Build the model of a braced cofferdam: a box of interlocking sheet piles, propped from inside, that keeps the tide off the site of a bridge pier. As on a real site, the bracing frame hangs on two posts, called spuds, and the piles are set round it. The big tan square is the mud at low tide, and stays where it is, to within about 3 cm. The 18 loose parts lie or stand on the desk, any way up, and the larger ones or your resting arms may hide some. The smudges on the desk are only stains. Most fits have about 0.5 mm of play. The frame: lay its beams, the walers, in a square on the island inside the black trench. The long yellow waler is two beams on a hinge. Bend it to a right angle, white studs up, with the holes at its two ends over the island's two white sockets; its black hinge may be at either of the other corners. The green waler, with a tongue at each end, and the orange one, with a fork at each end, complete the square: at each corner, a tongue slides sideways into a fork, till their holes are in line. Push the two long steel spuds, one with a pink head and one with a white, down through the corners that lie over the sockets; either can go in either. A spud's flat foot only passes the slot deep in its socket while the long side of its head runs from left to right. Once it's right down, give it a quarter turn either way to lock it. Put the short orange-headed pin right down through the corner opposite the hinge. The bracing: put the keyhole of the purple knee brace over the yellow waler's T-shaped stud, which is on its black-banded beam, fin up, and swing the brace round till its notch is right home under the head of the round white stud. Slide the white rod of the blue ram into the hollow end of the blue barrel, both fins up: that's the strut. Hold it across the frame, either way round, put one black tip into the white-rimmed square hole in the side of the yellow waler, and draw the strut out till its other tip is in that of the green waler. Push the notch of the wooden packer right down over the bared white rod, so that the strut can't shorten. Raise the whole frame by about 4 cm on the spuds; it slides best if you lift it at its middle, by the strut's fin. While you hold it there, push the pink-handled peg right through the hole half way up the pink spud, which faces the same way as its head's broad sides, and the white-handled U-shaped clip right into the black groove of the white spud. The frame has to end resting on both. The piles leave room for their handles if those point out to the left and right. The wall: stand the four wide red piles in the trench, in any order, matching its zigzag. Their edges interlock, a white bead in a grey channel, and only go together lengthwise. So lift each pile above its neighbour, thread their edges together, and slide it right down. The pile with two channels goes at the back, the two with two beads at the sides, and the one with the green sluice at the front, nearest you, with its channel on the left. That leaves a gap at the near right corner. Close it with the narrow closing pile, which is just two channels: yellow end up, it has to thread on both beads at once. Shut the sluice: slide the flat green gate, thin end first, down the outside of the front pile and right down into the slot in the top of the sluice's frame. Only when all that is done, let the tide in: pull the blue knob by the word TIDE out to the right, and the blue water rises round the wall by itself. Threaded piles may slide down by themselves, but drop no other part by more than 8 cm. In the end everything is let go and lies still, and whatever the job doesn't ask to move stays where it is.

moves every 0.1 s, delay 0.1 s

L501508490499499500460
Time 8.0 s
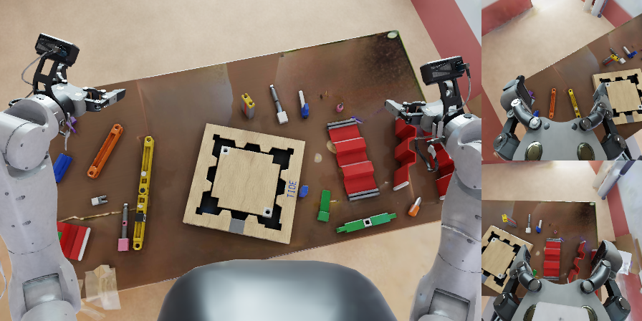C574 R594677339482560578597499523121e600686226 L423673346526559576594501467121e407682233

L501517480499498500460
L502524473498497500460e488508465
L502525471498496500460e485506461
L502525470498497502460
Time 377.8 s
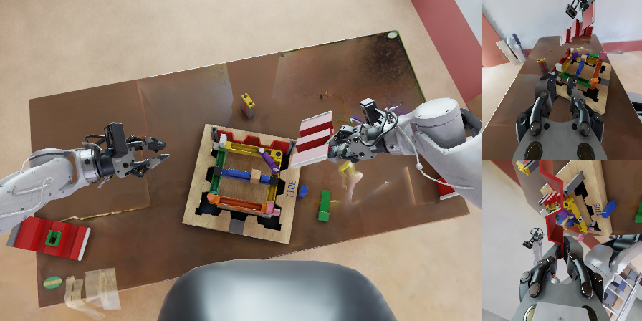C574 R549700315425565507546560434003e621631241 L457699313595516528527508404016e382632242

R471492497496504511498 L519498505510506497500
R467489497495505512498 L521497506512506497500
R471491496496503510498 L520497504510506498500
R470491496496503511498 L519497504510506497500e517505517
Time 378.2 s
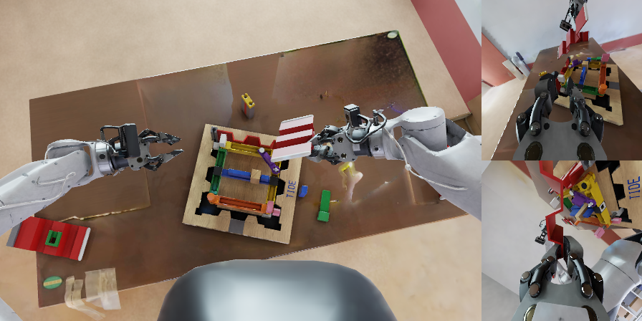C574 R535696314414551509529562427003e620635242 L467697316598508520518525405016e388636250

R467489498495505512498 L521496506513507496500
R471491496496503510498 L519499504510506498500
R470490495496503511498 L520499505511506498500
R470490497495505512498 L522497505513507497500
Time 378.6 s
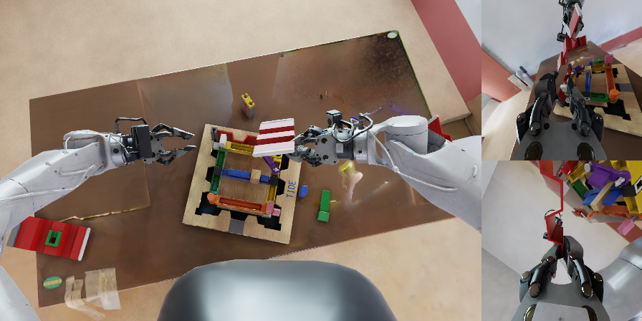C574 R524691313408538512514560422003e619638243 L475695318599501512511540409016e395639256

R475493495496503509498 L519497504510506497500
R484496496498501505498 L517498503509505497500
R488496498499501504498 L516499503509505498500
R489496498499501503498 L517499502508505498500
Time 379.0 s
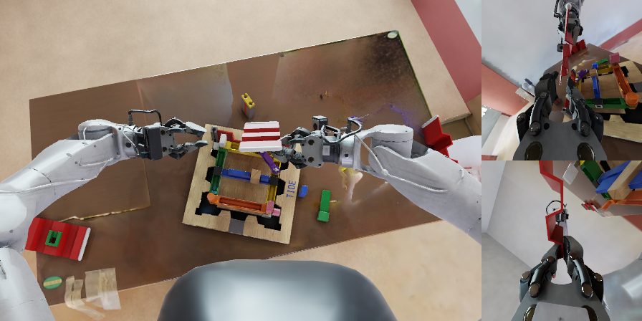C574 R516689312405528515504558418003e618640244 L482694320600496503505553415016e402642261

R492497497499500503498 L512499503506503498500
R496497498 L510500501503501499500
R498499499 L509500500e500506498
L508499500e498505497
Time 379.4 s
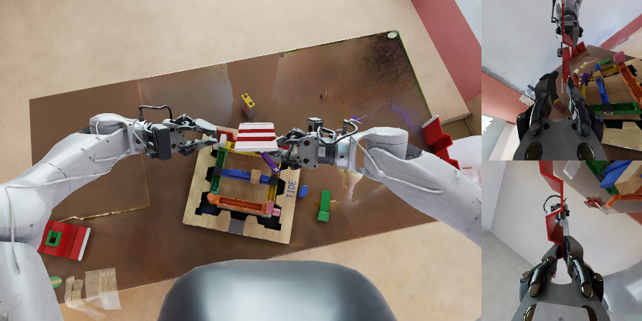C574 R513688312405526515502557418003e618641244 L487694321600494499503559419016e407645264

L507498500
L507500500
L508500499
L506500499
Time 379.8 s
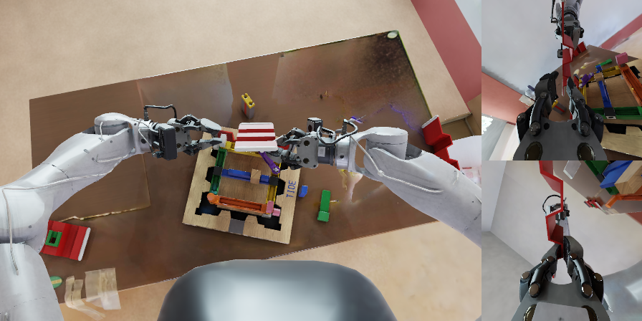C574 R513688312405526515502557418003e617641244 L490694321600494499503559419016e407646263

L502499499
hold
hold
hold
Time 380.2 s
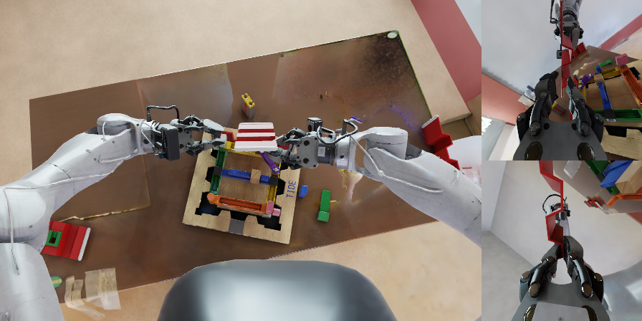C574 R513688312405525515502557418003e617641245 L491694320600494499503559419016e407646263

hold
L508500501
L516501502
L514501500
L512500500
L511500501
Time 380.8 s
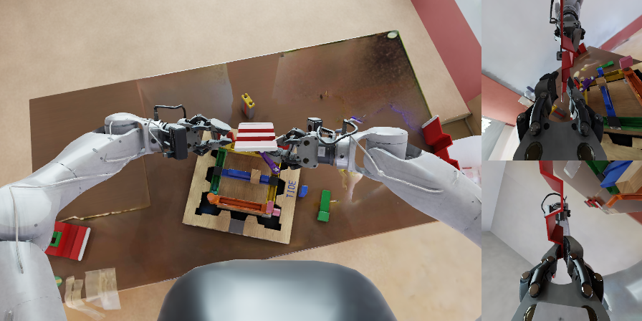C574 R513688312404525515502557418003e617641245 L495694321600494499503559419016e409647264

L513499499499501500500
L511499499
L507499500
L506500500
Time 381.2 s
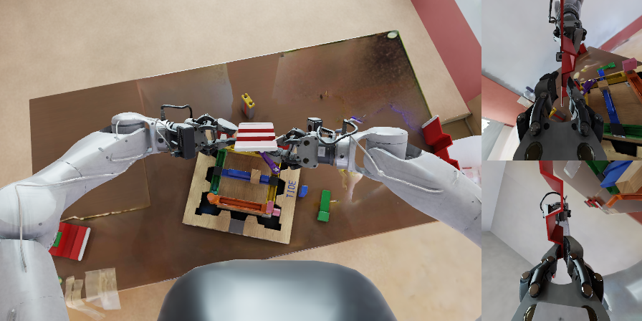C574 R513688312404525515502557418003e617641245 L499694321600494499502558419016e411647265

L506500500
L508499500
L509499500e501505499
L506499499e500505498
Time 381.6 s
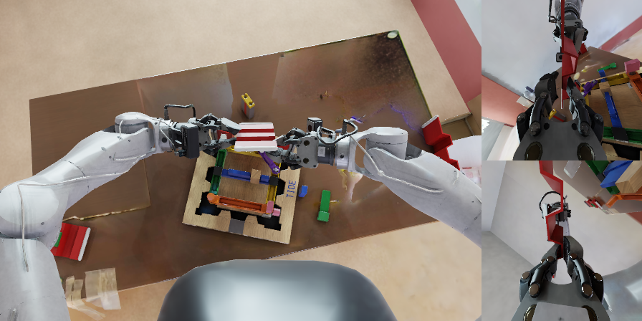C574 R513688312404525515502557418003e617641245 L502693321600494499502558419016e412647265

L502500499
hold
hold
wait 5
L500500500500500500484
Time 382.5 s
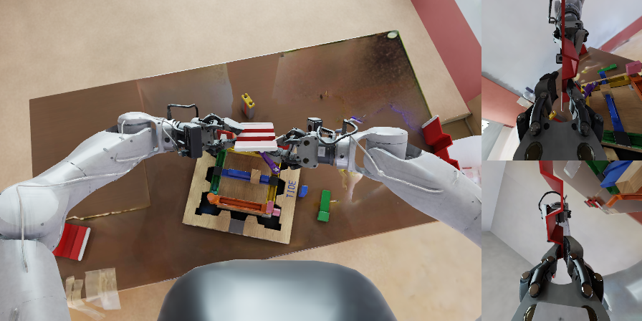C574 R513688312404525515502557418003e617641245 L503693321600494499502558419016e412648265

L500500500500500500484
L500500500500500500493
hold
hold
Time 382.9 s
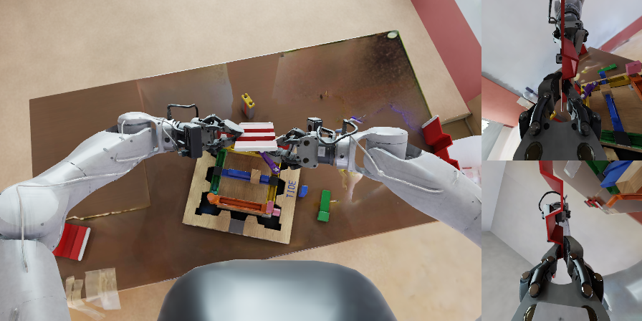C574 R513688312404525515502557418003e617641245 L503693321600494499502558419003e412648265

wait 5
R500500500500500499515
R500500500500500499515
R500500500500500500512
hold
hold
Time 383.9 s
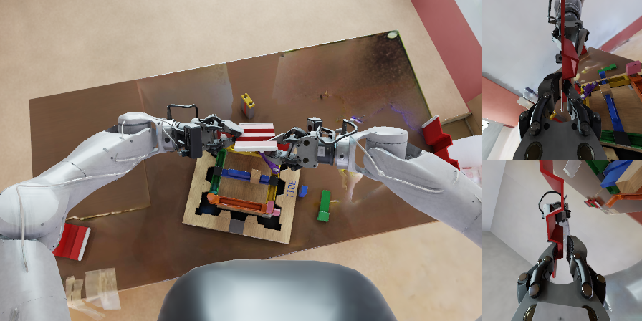C574 R513688312405526515502557418016e618641244 L503693321600494499502558419003e412648265

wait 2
R514497498
R527493495
R537495496498505499500
R539497497495509499500
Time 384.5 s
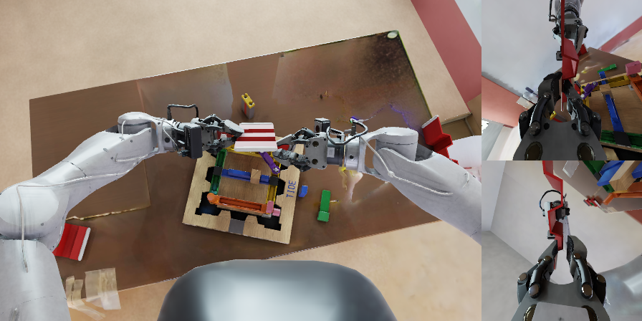C574 R519687311405525516501556417016e620640241 L503693321600494499502558419003e412648265

R533500498495508499500
R533503500494510499500
R535507500492513499500
R530507499494510498500
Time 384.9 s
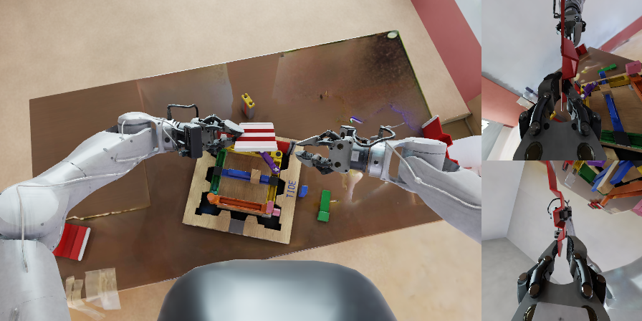C574 R532687311408528526491549413016e626638232 L503693321600494499502558419003e411648265

R530507499494510498500 L499497500497496502498
R533507500492513499500 L498494500493493504498
R529508499494511499500 L498491498494495503498
R529508499494510499500 L500489498493494504498
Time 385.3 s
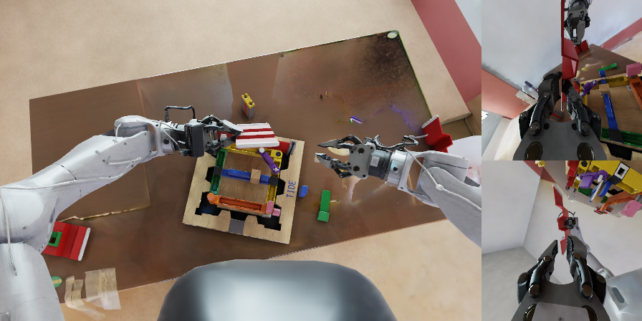C574 R544690311413533537478541411016e630637223 L502693321600498505505554416003e407645263

R533508500492512499500 L499488499491491505498
R529507500493511499500 L499487497493493504498
R529507499494511499500 L499488497492494504498
R533508499493512499500 L499488498490492506498
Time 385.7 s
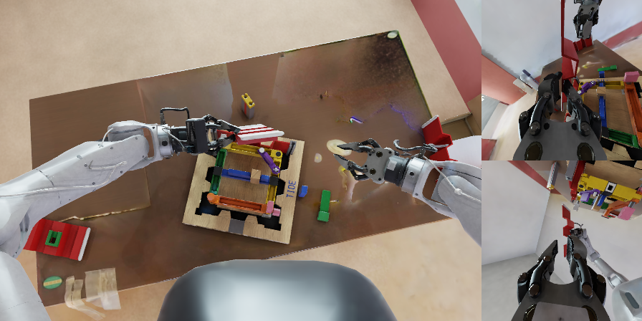C574 R556693312420538546465532412016e633636216 L501690322598507516512544411003e399640260

R529507500494511499500 L499488498493493504498
R529507500494511499500 L498488496493493504498
R532508499492512499500 L495491496491491506498
R529507499493510499500 L496490496493493504498
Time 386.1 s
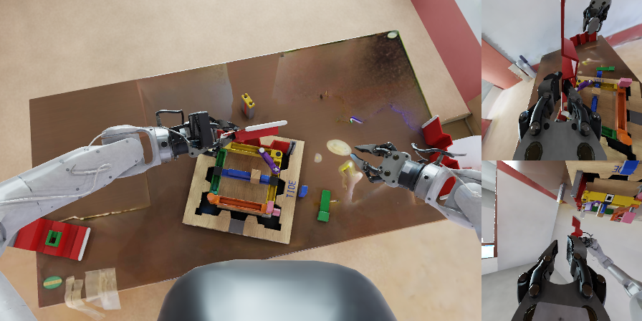C574 R567697312429545554451524416016e634636209 L500687321595518526519534408003e393634255

R528506500494510499500 L496491496493493504498
R533509500493513498500 L493495496490491506498
R529507500494511498500 L494493496493493504498
R528507499494510499500 L494494496493493504498
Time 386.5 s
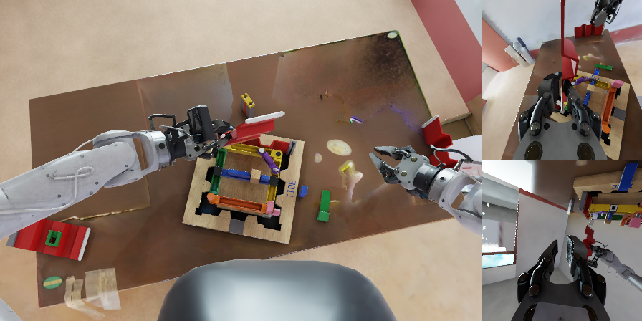C574 R579700313439552560439517423016e635635204 L497686320589529534528524407003e388630251

R533508500492512499500 L492497496491491506498
R531507500494511499500 L495495496493493505498
R530505501494511499500 L495495495493494504498
R534508500492513499500 L492497495491492506498
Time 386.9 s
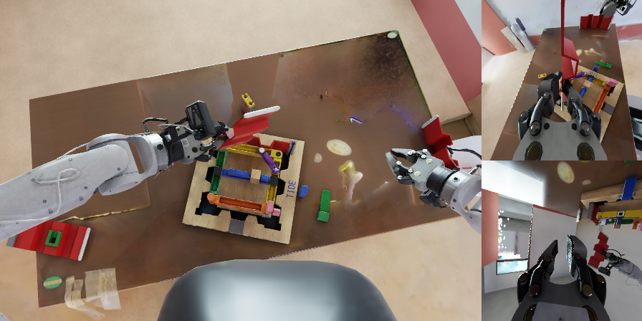C574 R590704313449559563428511432016e635635201 L494685319582540540537515408003e385627248

R530505501494510499500 L493496496493493505498
R530506500494510499500 L495495496493493504498
R534507500493513498500 L492498496491491506498
R529506500494511498500 L495497496493493505498
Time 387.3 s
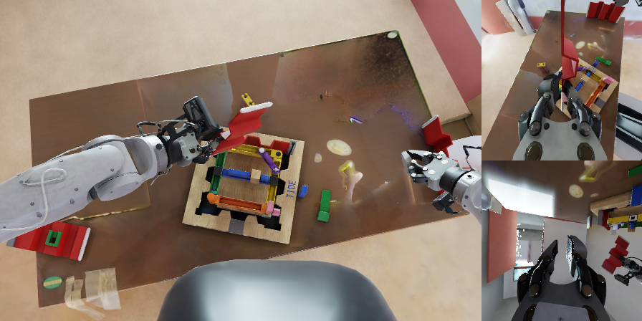C574 R601706313458565564419506441016e635635200 L490685318575550543546508411003e384624246

R528506500494510499500 L495497496493493504498
R534508501493512499500 L492500495491491506498
R529506501494510499500 L494498496493493505498
R527505501494510499500 L496498496493494505498
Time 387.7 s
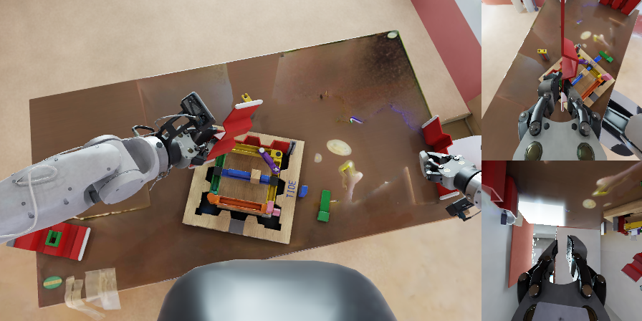C574 R615710313472573563410502457016e635635200 L486686316563563545557501418003e384622245

R532507501493513499500 L493501495491492506498
R527506501494510499500 L496500495493494504498
R527506501494510499500 L496501496493493505498
R532508501493512498500 L494504496490491507498
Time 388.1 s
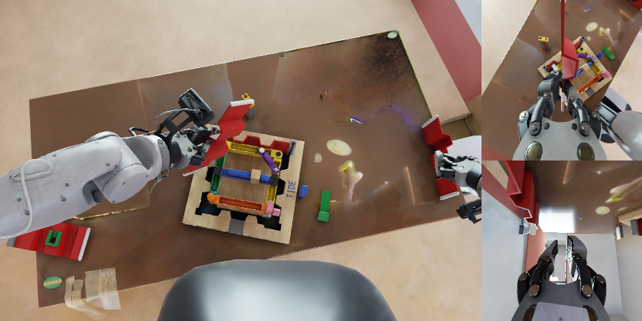C574 R625713313481578560405500469016e635635202 L483686315555571544565497424003e384620246

R528506501494510498500 L498502496492494505498
R526509503494510499500 L496503498493493505498
R529513505492512499500 L494507497490490507498
R523517500493510500500 L497504498493493505498
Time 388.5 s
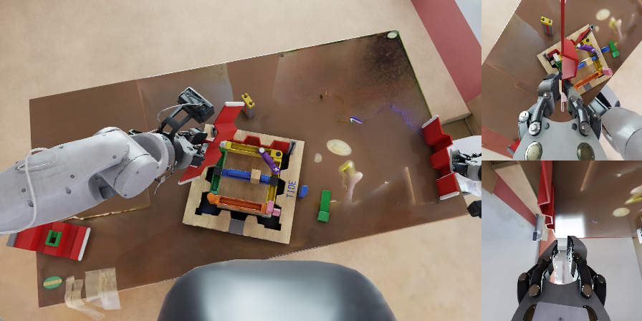C574 R638715315493584554401501486016e634636206 L480689313542582539576493435003e388618250

R509522501496505501500 L499505499493493505498
R503523505 L496510499489490507498
R500514505 L499511498488489508498
R500506501 L499511500488488508498
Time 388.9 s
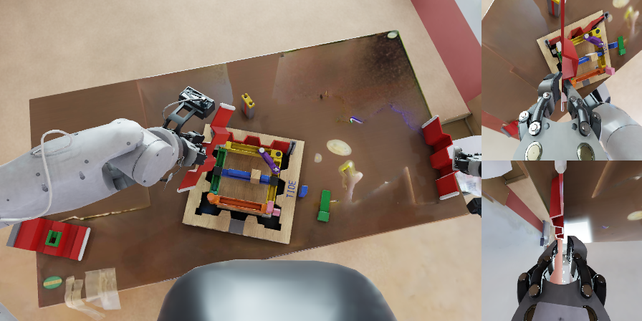C574 R642722317496586551400500493016e633640211 L478693312529590531584491447003e393616255

L500512499488489508498
L499512499488489509498
L499513498487488509498
L499514499487488509498
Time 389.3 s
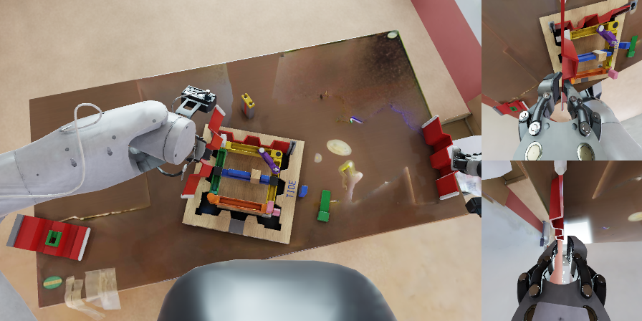C574 R642723317496586551400500493016e633641212 L477696311516597520592493461003e401615262

L499515499488489509498
Re499507498 L499515499488489508498
Re499507498 L500510499493493505498
R499502499 L500509500498498502498e510496503
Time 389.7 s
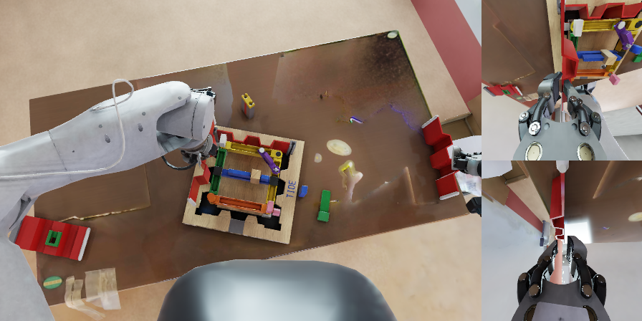C574 R642722317496586551400500493016e633642211 L477702311502600503598499479003e413615268

R499502498 L500509499e505496501
L498508500
L500508500
L501509499
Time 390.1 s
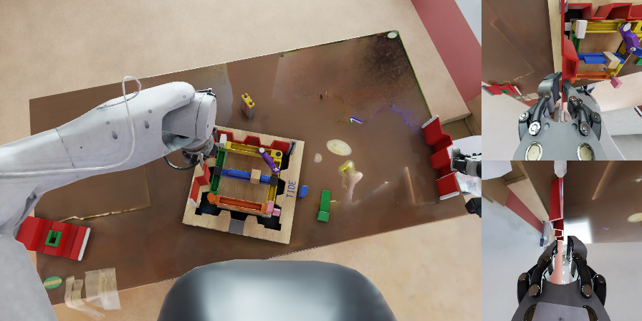C574 R642723317496586551400500493016e633643211 L477705311501600502598500480003e415615269

L500509498
L500507499
L500504499e504496501
Re499505499 L500502499e504495501
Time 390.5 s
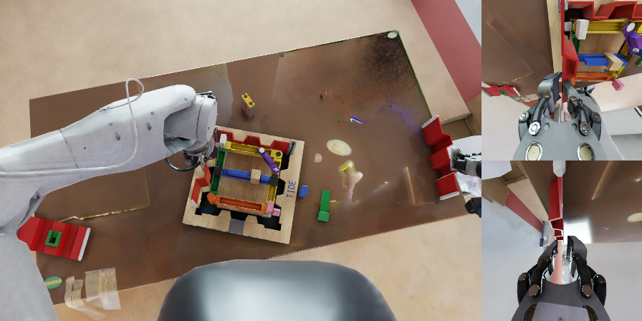C574 R642723317496586551400500493016e633643211 L477707311501600501598500480003e415616269

Re499505499
R499502500
R498502500
hold
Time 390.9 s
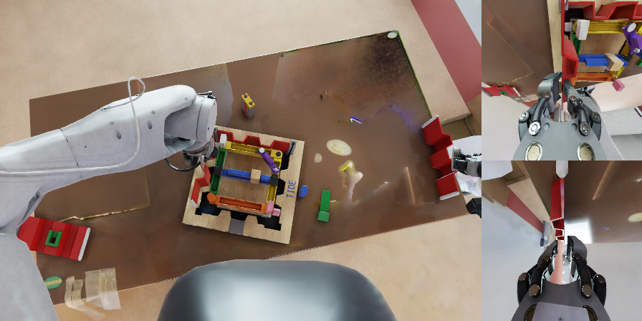C574 R642723317497586551400500493016e633644210 L476708311501600502598500480003e416615270

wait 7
L499503500
L499506500499501501498
L499506500
L499505501
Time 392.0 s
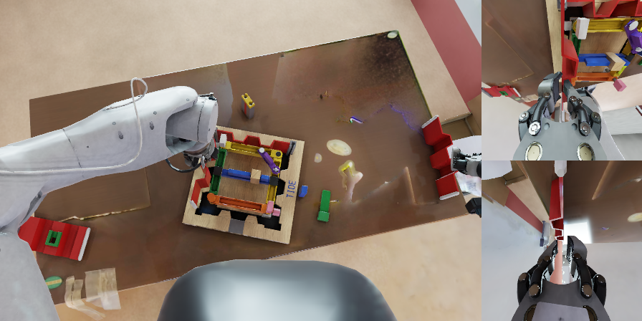C574 R642723317496586551400500493016e633644211 L477709310500600501598500479003e416615270

L498505501
L498506500
L499507500
L499507500e503497501
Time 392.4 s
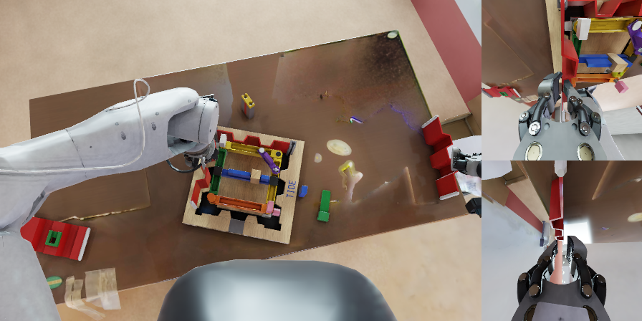C574 R642723317496586551400500493016e633644211 L477711311500600501598500479003e417616270

L499506500e504496501
L499503501
hold
hold
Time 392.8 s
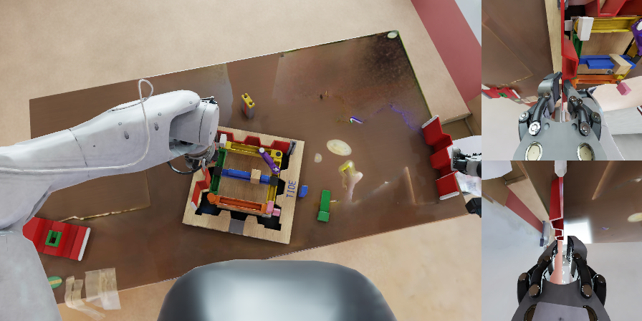C574 R642723317496586551400500493016e633644211 L477713310500600500598500479003e418616270

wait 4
L499506499
L499511499
L499515498
L500517499
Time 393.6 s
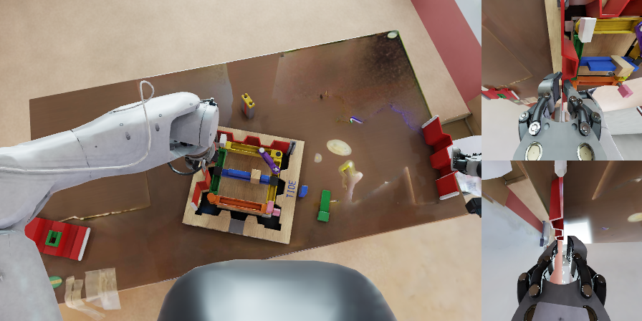C574 R642723317496586551400500493016e633644211 L476715310500600501598500479003e418617271

L500520500
L501522500
L500515500
L500511500
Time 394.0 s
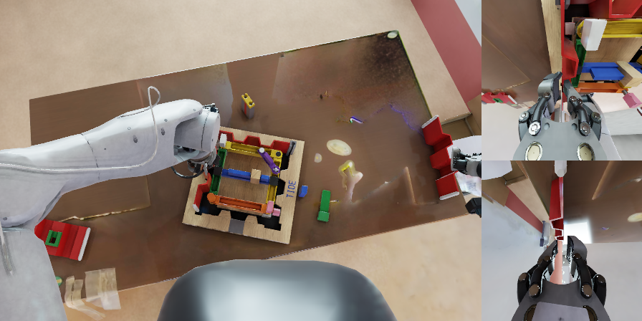C574 R642723317496586551400500493016e633644211 L477722310500600501598500479003e419621272

L500511500500499499498e505500501
L500511500e505500501
L499507500
L500507501
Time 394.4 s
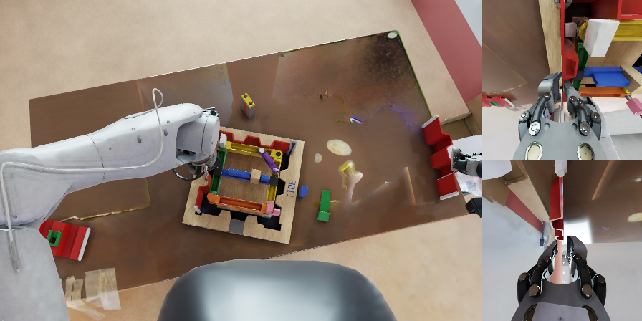C574 R642723317496586551400500493016e633644211 L477727310501600500598499480003e421622272

L500509500
L500507499
L500506500
L500507500
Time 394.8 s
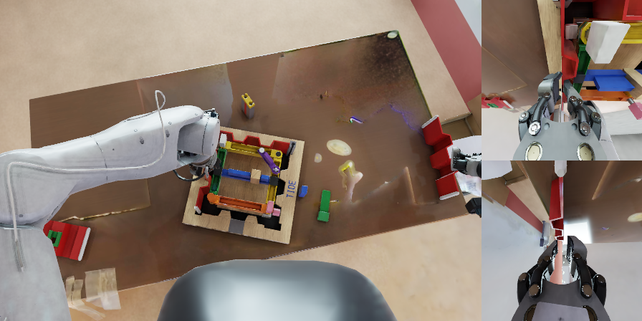C574 R642723317496586551400500493016e633644211 L477729310501600500598499480003e422624272

L500508500
L500506500
L500503500
hold
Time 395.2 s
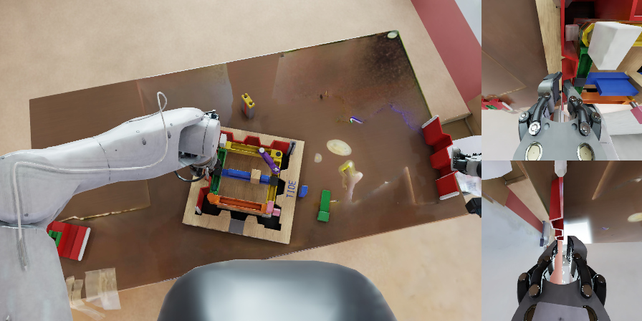C574 R642723317496586551400500493016e633644211 L477732310501600500598499480003e422626273

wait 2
L500501500500501501514
L500501500500501501509
L500500500500500500506
hold
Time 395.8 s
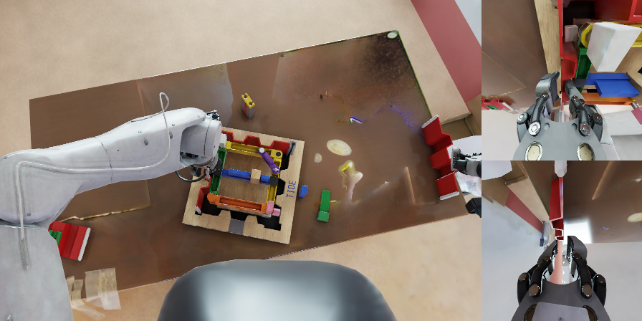C574 R642723317496586551400500493016e633644211 L477732311500600500598500480012e423626273

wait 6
R500502502496500500500
R499505504492500499500
R498503509491500500500
R497503510492500500500
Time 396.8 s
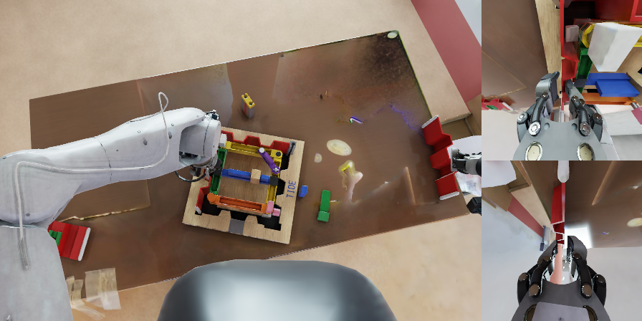C574 R642725317497590543400500493016e632646214 L477732311500600500598500480012e422626273

R498503509492500500500
R497505507492500500500e489516522
R498507507492500500500e487517523
R496512506493500501500
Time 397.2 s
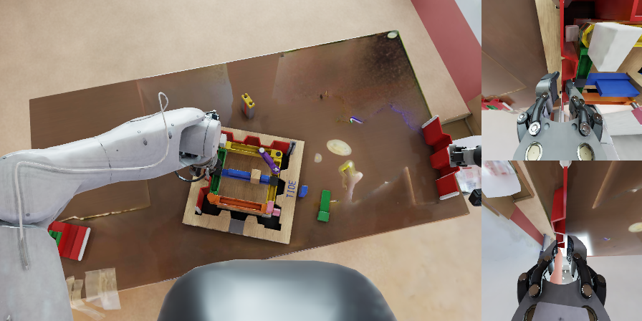C574 R643726319499595531400501492016e628650223 L477732311500600500598500480012e422626273

R497509504495500500500
R498505505
R499505504
R499507503
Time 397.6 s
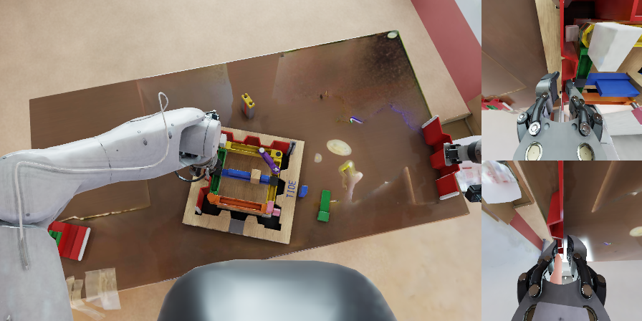C574 R642730320499597525400501492016e624654229 L477732311500600500598500480012e422626273

R499507503e495510502
R500507502e494511502
R498508501
R498505500
